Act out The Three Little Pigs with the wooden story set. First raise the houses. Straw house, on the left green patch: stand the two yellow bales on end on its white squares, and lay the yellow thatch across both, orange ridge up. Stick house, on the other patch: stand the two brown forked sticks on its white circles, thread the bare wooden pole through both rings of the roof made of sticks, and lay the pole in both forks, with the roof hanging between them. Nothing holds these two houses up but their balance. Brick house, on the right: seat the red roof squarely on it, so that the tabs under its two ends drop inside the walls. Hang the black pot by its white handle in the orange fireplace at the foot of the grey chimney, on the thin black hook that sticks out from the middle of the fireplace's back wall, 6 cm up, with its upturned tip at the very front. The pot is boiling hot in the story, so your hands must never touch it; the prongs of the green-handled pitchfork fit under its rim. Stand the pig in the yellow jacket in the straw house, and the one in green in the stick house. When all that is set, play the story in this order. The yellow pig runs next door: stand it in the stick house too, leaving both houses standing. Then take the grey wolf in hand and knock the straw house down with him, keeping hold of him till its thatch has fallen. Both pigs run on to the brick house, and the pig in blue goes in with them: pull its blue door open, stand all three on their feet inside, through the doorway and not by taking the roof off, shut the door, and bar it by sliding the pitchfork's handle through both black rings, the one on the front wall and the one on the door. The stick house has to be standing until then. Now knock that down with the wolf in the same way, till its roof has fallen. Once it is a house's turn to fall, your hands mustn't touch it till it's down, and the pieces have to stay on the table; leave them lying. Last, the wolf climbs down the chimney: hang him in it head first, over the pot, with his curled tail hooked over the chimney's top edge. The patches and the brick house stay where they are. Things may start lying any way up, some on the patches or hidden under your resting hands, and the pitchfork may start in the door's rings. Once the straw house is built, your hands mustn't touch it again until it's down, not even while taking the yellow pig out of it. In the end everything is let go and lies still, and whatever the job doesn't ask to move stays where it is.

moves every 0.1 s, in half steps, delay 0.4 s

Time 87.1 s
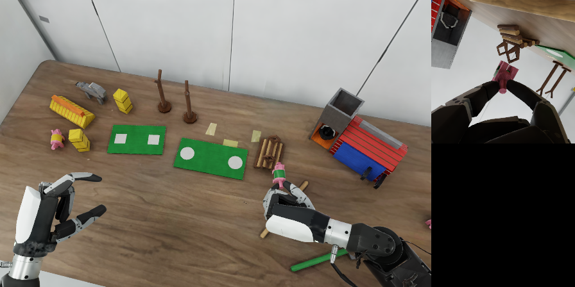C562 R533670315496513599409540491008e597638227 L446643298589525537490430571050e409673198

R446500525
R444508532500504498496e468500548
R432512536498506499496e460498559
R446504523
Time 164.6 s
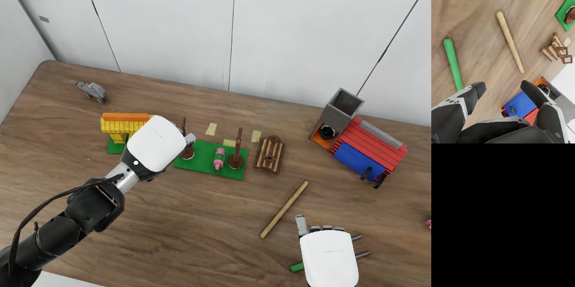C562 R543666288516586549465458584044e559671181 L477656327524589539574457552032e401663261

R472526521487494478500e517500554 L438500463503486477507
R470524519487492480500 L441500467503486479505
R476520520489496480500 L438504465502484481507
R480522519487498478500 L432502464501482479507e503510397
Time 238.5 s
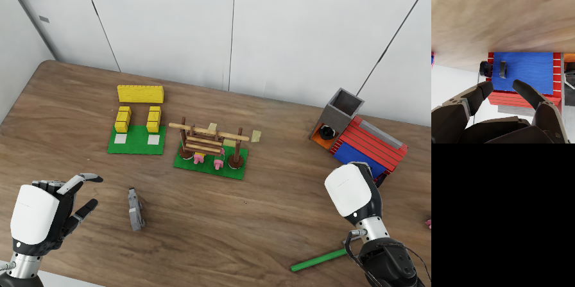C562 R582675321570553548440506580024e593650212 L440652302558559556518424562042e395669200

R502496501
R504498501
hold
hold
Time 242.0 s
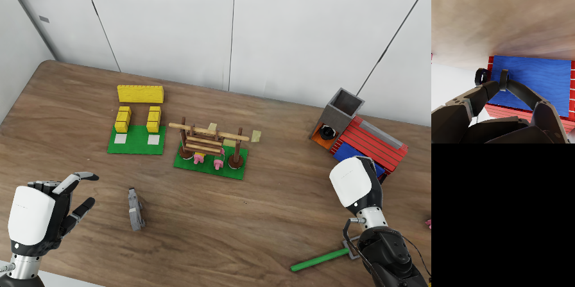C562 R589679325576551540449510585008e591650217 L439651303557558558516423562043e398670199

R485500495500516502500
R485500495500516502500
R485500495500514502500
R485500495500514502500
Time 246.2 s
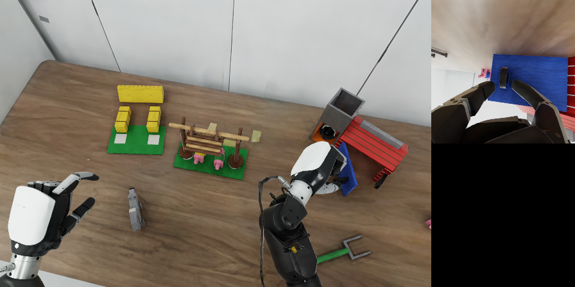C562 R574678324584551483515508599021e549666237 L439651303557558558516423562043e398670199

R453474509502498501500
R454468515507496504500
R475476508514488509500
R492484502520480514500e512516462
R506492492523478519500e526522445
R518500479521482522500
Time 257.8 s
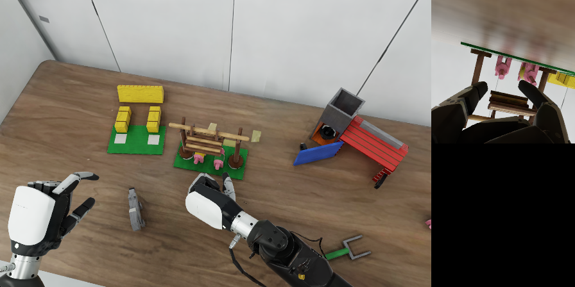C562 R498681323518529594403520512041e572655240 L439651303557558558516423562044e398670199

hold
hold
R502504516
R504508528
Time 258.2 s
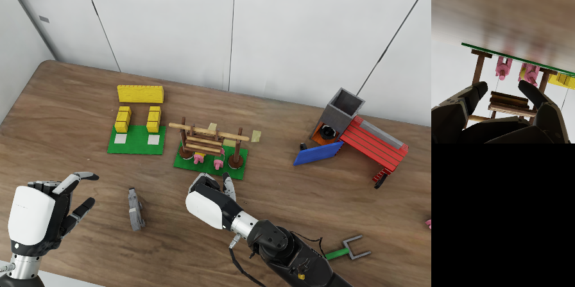C562 R498681323519529594403521513041e572655241 L439651303557558558516423562044e398670199

R504508526
R501502522
R499502521500496502500
R501502520
R500500518
R500500516
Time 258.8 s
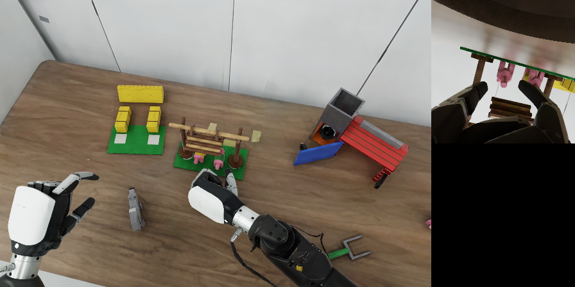C562 R499683328520530593403522513041e571654242 L439651303557558558516423562044e398670199

R497496513500498502476
R496494511500498502476
R496494507502498501493
R495496503
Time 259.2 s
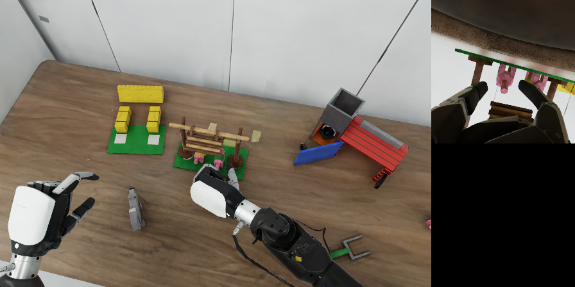C562 R500684331519529594403522512041e570653244 L439651303557558558516423562044e398670199

R494498501500500502486
R494498501500498500486
R496496501
hold
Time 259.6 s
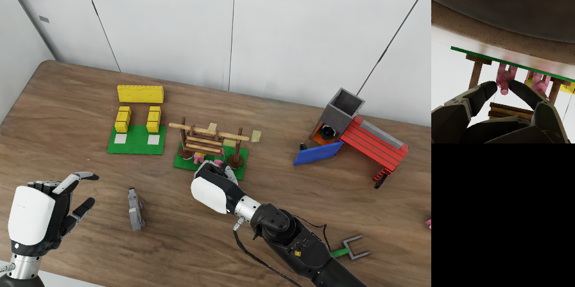C562 R500684333519529594403522513014e569653246 L439651303557558558516423562044e398670199

hold
hold
R499496486
R495490470
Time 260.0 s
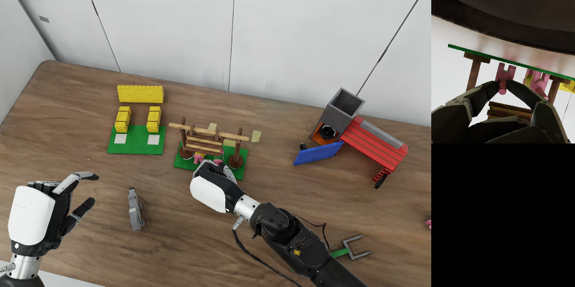C562 R500683333518529594403522512008e569653246 L439651303557558558516423562044e398670199

R492490455
R494500446
R493506442
R492506440
R501502451503496497496
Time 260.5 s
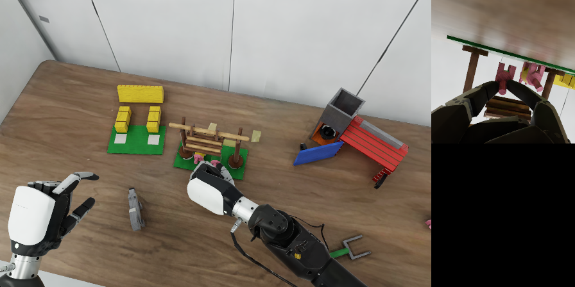C562 R498680329517528594403521511008e570653244 L439651303557558558516423562044e398670199

R507502459506492492496
R538496471514496489496e547478481
R564488477520500489496e557472472
R564490483516502490496
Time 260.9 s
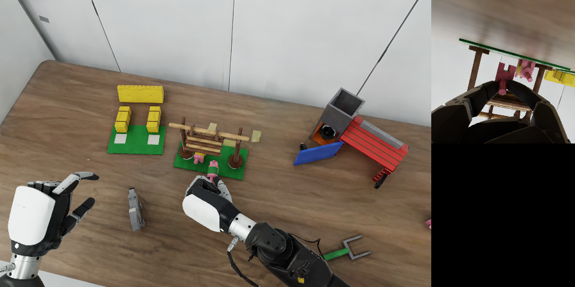C562 R496680319515526595403522510008e575654239 L439651303557558558516423562044e398670199

R568496492507514496496
R574496499504524501496
R578494498505526503496
R582496501503528505496
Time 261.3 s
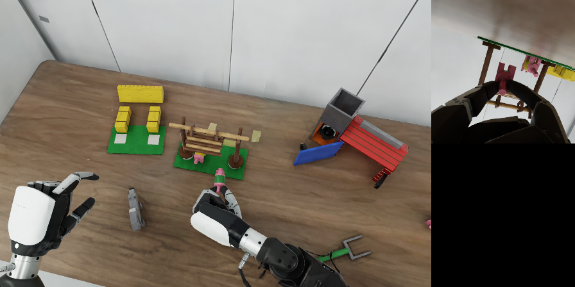C562 R506678315516515597404527512008e581652234 L439651303557558558516423562044e398670199

R585502503499530506496e524494470
R570504502497528505496e518492479
R568504503497526505496
R572502502497528507496
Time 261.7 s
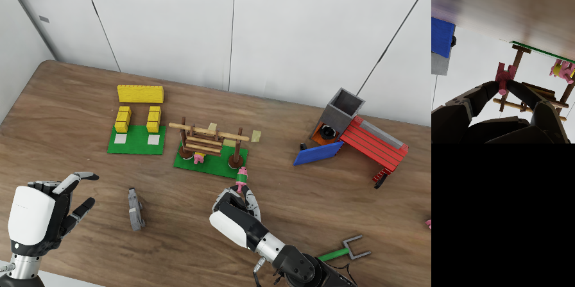C562 R517676316529513595406525525008e585651229 L439651303557558558516423562044e398670199

R566504503497526507496
R571502504499528504496
R575504505499530504496
R569504505499528504496
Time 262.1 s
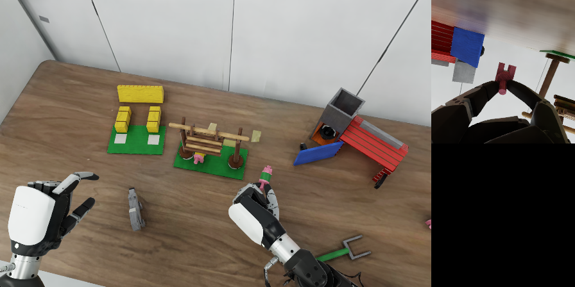C562 R530676317545516588412522542008e588651225 L439651303557558558516423562044e398670199

R569504506501528504496
R576504509501530504496
R574506508499528504496
R572506508497528503496
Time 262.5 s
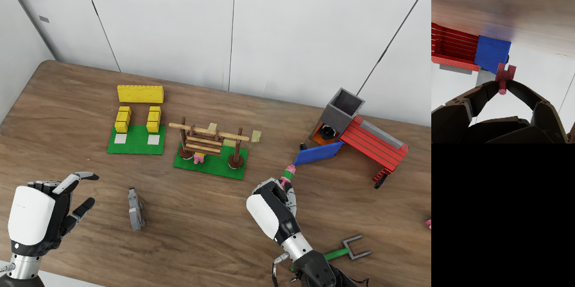C562 R542676319559517579420519556008e589651222 L439651303557558558516423562044e398670199

R576508509497530503496
R572508508499528502496
R568512509495526505496
R561516508494524508496
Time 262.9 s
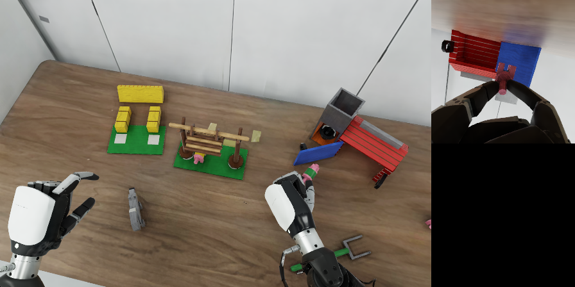C562 R557676322573519566432517571008e589652220 L439651303557558558516423562044e398670199

R555514508493522506496
R543512507495518503496
R533508509497512503496
R527506508497510503496
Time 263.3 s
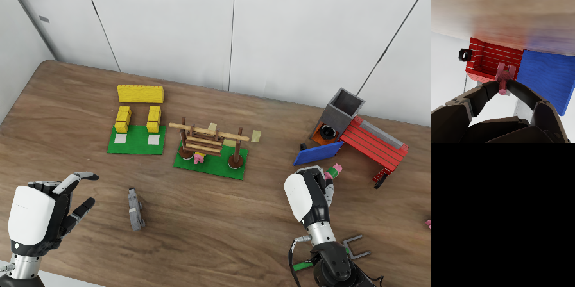C562 R568678324581523554442518580008e589652221 L439651303557558558516423562044e398670199

R524504507496508501497
R520504506496508501497
R517504504496508501497
R517504502496506501497
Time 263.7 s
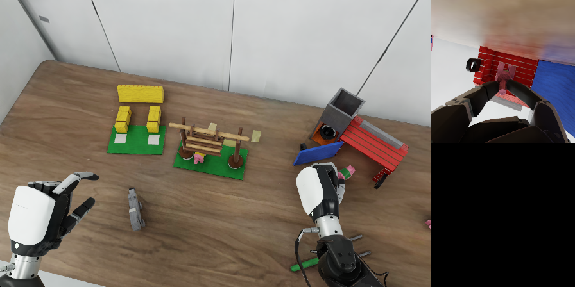C562 R575680325585526545449519584008e588652222 L439651303557558558516423562044e398670199

R517504504497506503497
R517504504499506502497e494506501
R511502504e494506499
hold
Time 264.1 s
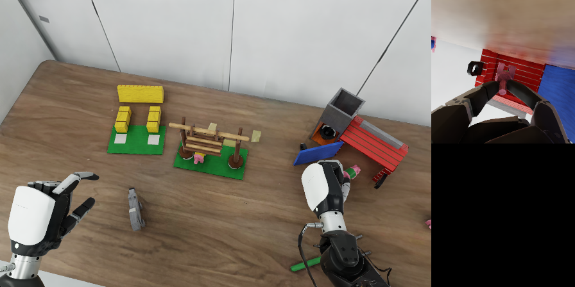C562 R579681326587528541452521586008e588652223 L439651303557558558516423562044e398670199

hold
hold
hold
hold
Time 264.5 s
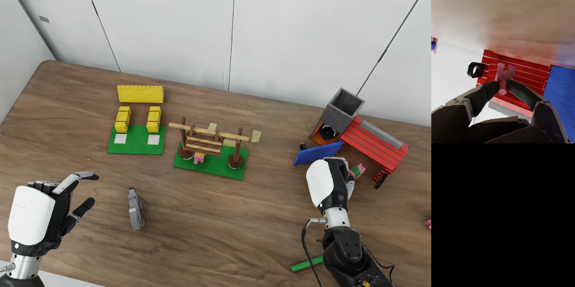C562 R581681327587529539454520587008e588652223 L439651303557558558516423562044e398670199

hold
R506504499499500502497
R511506502499500506497
R517508504500502508497
R521508503500502508497
R527504508501502506497
R529500512
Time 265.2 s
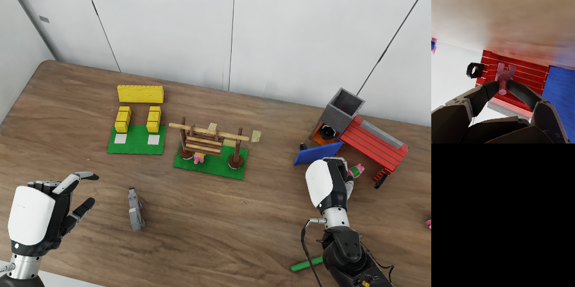C562 R581682327587530540453520586008e587652223 L439651303557558558516423562044e398670199

R534500513
R534498513
R535494517
R535494517
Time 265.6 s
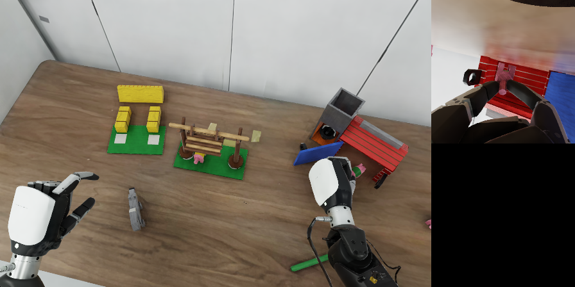C562 R584684328586534539453519586008e588652224 L439651303557558558516423562044e398670199

R532494515
R528494514
R523494511
R519498510
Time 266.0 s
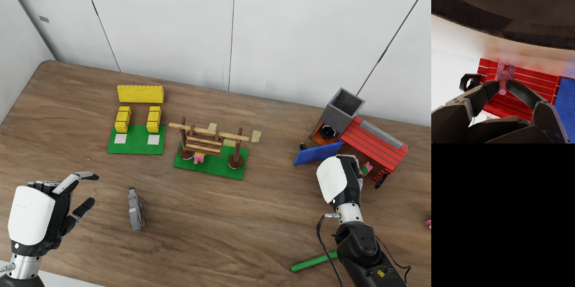C562 R590684331586534539453519586008e588650225 L439651303557558558516423562044e398670199

R518500508
R513500505
R511502504
R509502504e492508500
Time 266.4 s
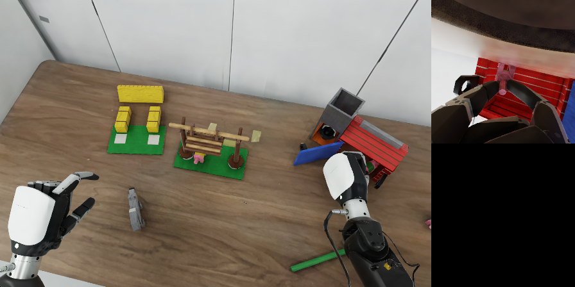C562 R593685333586533539453519586008e589649226 L439651303557558558516423562044e398670199

R507502503500500502514e494508499
R502498501500502502512
R500502498498500500507
hold
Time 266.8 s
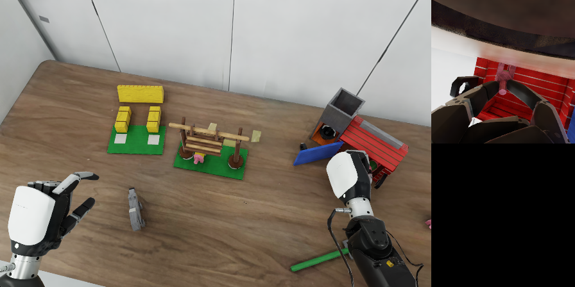C562 R596684334586533539453519586008e589649226 L439651303557558558516423562044e398670199

hold
hold
R500502498500500500509
R497504495500500500509
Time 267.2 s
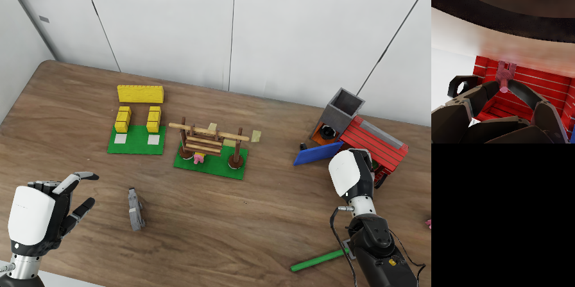C562 R596684334586533539453518586010e588650227 L439651303557558558516423562044e398670199

R497502497500502500506
hold
hold
hold
hold
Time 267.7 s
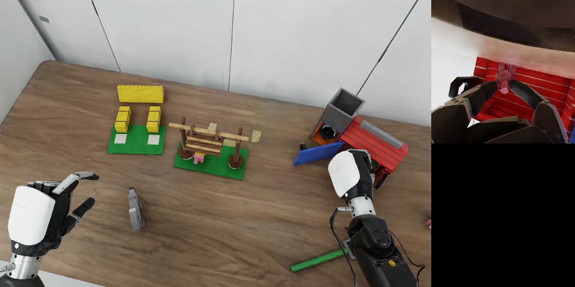C562 R596685333586533539454518587015e588650226 L439651303557558558516423562044e398670199

R479498490
R458496479
R436498474503496503500
R430502473503494505500
R425500478503490505500
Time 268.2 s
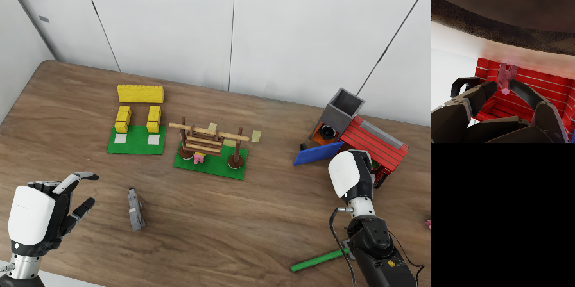C562 R596684333587533538455518587015e588651225 L439651303557558558516423562044e398670199

R422496483503486503500
R425492487503484503500
R424494491500480500500
R422496493497478497500
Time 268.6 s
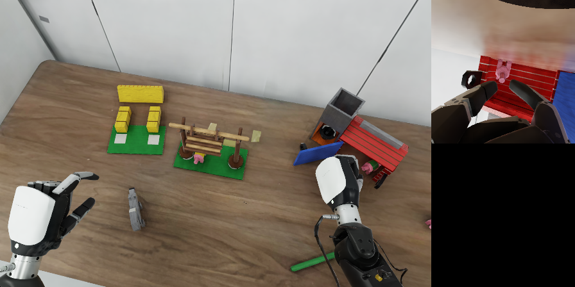C562 R583683328585533541452515586015e587653222 L439651303557558558516423562044e398670199

R421496494497476495500
R444496497499482496500
R444494499499480494507
R433494501498476490507
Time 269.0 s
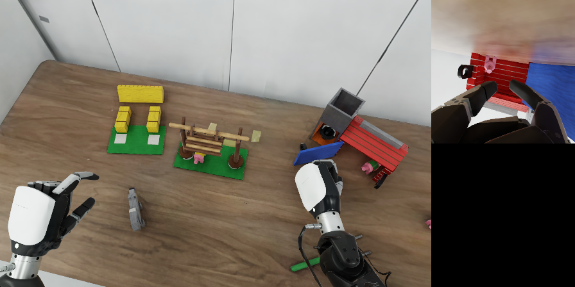C562 R569682326579533551442515580015e586654221 L439651303557558558516423562044e398670199

R422490502500472490505
R418490501500472490506
R416492501498472490506
R420494502498472490505
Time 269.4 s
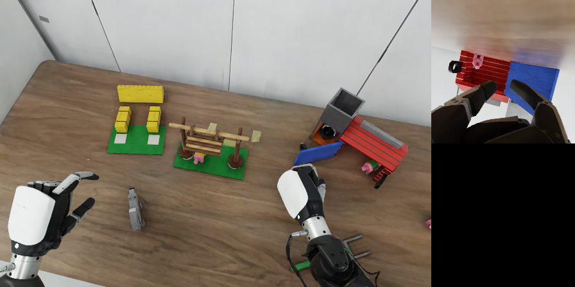C562 R558682325574531560433520572017e585654222 L439651303557558558516423562045e398670199

R420490502500472490507
R420492500500470490506
R422492500500472490505
R422492502500472490506
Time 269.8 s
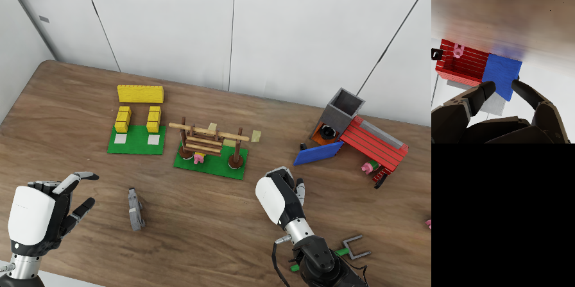C562 R542681324563527573422526557020e584653226 L439651303557558558516423562045e398670199

R420492502502472489506e495476548
R420492500502472489505e493472551
R420492500502472489507
R420492502500474492507
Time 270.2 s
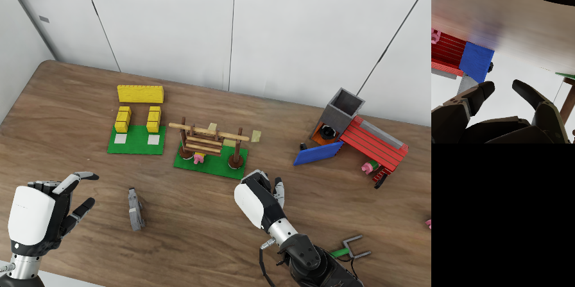C562 R530681323552524582416532544023e583652231 L439651303557558558516423562045e398670199

R416494501500472492505
R445494501501480494500e489476542
R447496502501484494506e486474546
R435494505500482492506
